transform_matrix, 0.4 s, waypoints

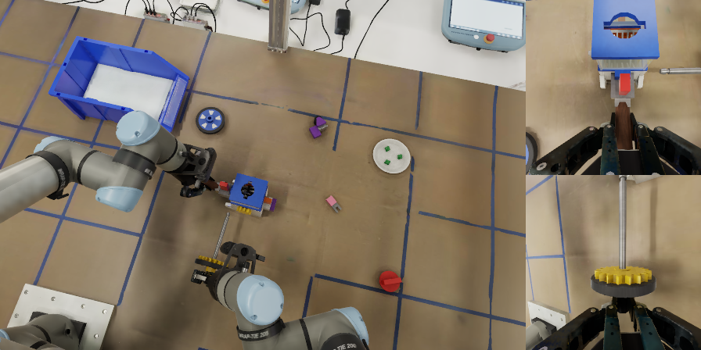R 243 13 78, 4 46 -89, -5 -89 -46, 19. L 482 80 74, -3 -35 -94, -100 5 1, 23. Camera 256 -122 972, 30 7 -95, 22 -98 0
right matrix: 0.998 -0.051 0.043 0.243 -0.065 -0.885 0.460 0.013 0.014 -0.462 -0.887 0.078; gripper: 0.019
left matrix: -0.049 -0.998 -0.025 0.482 -0.936 0.054 -0.347 0.080 0.348 0.007 -0.938 0.074; gripper: 0.023

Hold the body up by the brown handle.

right matrix: 0.998 -0.052 0.042 0.243 -0.065 -0.886 0.460 0.013 0.014 -0.462 -0.887 0.078; gripper: 0.000
left matrix: -0.049 -0.999 -0.012 0.482 -0.977 0.050 -0.207 0.067 0.207 0.002 -0.978 0.097; gripper: 0.000
